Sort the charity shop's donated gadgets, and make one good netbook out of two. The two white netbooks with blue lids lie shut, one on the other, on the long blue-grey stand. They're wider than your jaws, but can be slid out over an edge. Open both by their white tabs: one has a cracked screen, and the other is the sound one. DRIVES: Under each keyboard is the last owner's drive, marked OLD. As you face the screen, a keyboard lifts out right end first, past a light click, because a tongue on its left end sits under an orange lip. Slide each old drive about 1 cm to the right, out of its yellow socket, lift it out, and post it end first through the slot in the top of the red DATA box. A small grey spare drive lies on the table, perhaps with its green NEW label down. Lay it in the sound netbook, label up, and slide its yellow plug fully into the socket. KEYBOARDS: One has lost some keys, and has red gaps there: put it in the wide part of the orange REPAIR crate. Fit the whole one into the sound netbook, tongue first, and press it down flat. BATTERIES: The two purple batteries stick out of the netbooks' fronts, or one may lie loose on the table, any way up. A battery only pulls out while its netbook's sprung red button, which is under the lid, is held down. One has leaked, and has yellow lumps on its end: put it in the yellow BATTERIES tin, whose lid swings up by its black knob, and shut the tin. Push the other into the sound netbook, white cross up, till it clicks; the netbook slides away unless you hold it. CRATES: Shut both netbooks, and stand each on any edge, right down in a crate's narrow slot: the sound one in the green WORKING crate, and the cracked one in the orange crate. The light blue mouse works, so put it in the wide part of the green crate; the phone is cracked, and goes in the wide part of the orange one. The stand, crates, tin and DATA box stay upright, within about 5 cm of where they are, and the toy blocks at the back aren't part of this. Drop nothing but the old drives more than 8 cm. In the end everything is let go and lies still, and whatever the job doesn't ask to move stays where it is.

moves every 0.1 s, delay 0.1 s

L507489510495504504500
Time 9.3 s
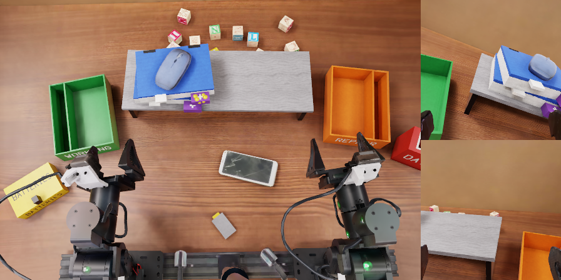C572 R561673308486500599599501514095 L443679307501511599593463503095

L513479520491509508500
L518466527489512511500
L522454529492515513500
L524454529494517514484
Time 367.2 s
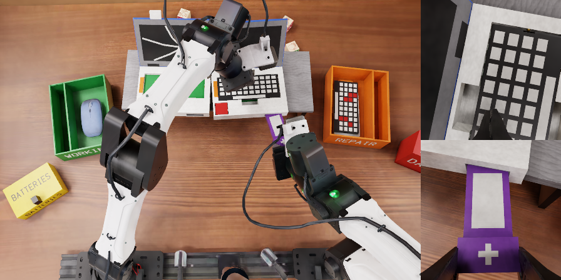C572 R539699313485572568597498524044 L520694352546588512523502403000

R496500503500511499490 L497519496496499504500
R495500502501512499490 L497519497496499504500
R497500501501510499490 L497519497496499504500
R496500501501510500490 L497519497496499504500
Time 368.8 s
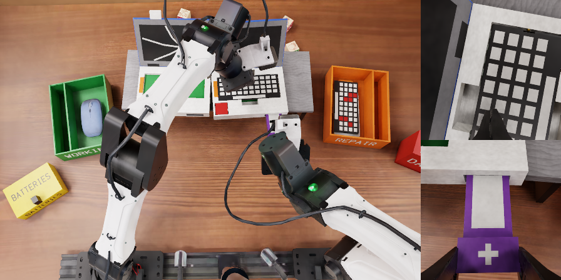C572 R536699314498572569600498505044 L520694352546588512523502403000

R500499504 L497519497496499504500
R499499509 L497519497496499504500
R499499512 L497519497496499504500
R498499513 L497519497496499504500
R498498514500500501490 L497519497496499504500
R498498513 L497519497496499503500
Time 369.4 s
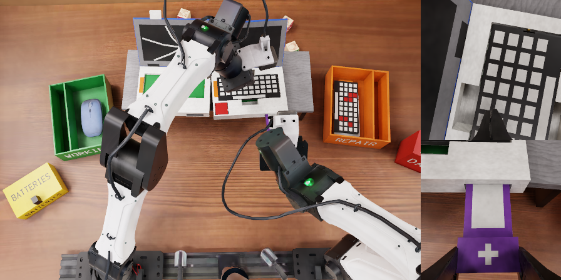C572 R535699317499572570600497504044 L520694352546588512523502403000

R497498512 L497519496496499503500
R497498511 L497519496496499504500
R497498512 L497520497496499504500
R497498512 L497519497496499504500
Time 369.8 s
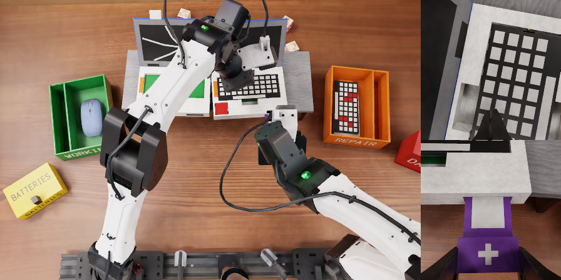C572 R535699320501572569600497502044 L520694352546588512523502403000

R497498509 L497519497496499504500
R498498506 L497519497496499504500
R498498505 L497519497496499504500
R498498505 L497519497496499503500
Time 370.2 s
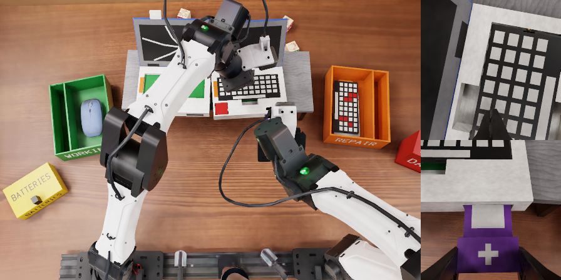C572 R535699321501572569600497502044 L520694352546588512523502403000

R498498505 L497519497496499503500
R498498505 L497519496496499504500
R498498503 L497519497496499504500
R498498502 L497519497496499504500
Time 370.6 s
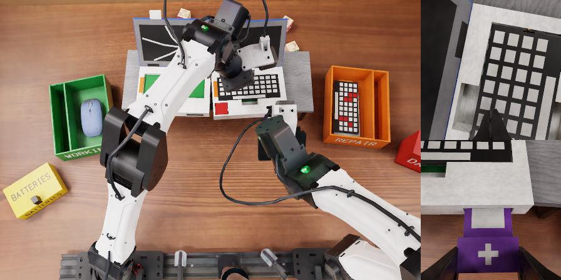C572 R535699322500572569600498503044 L520694352546588512523502403000

R498498501 L497519497496499504500
R498498501 L497519497496499504500
R498498501 L497519497496499503500
R498498501 L497519497496499503500
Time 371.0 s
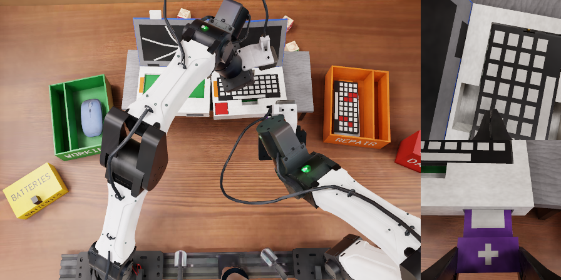C572 R535699322499572569600497504044 L520694352546588512523502403000

R498499500 L497519496496499504500
R498499500 L497519497496499504500
R498499500 L497519497496499504500
R498499500 L497519497496499504500
R499499500 L497519497496499504500
R499499500 L497519497496499504500
L497519497496499503500
L497519497496499503500
R499499504 L497519496496499504500
R499498508500501500490 L497519497496499504500
R498498511 L497519497496499504500
R498498513 L497519497496499504500
R499498512 L497519497496499504500
R499498513 L497519496496499503500
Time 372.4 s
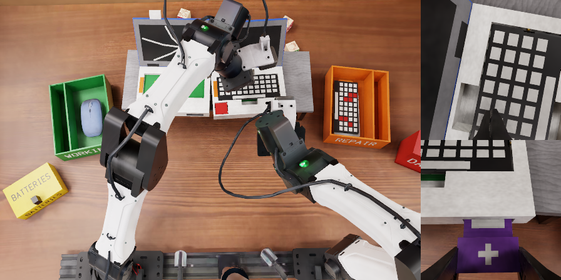C572 R534699325500572569600497503044 L519694352545588513523502403000

R499498511 L497519496496499503500
R499498510 L497519496496499503500
R499498510 L497520496496499503500
R498498510 L497520495496499503500
